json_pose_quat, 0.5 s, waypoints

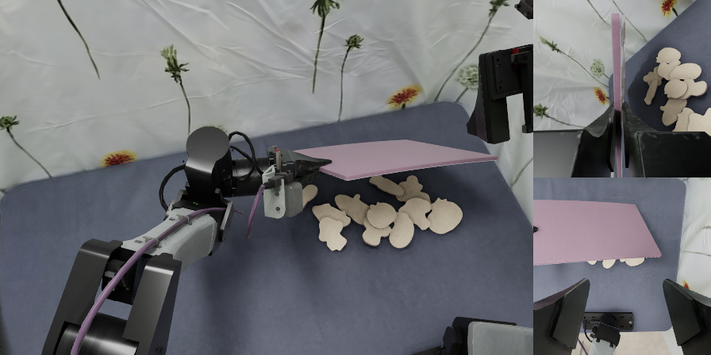R 249 -315 341, 66 0 -76, 0 -100 0, 86. L 320 -112 192, -19 -98 1, -71 13 -69, 7. Camera -11 74 805, 48 -13 -87, -27 -96 0
{"right": {"position": [0.249, -0.315, 0.341], "rotation": [0.001, -0.937, 0.001, -0.350], "gripper": 0.086}, "left": {"position": [0.320, -0.112, 0.192], "rotation": [0.340, 0.215, -0.672, 0.622], "gripper": 0.007}}

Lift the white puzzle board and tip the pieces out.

{"right": {"gripper": 0.087}, "left": {"position": [0.338, -0.050, 0.262], "rotation": [0.495, 0.480, -0.475, 0.547], "gripper": 0.000}}
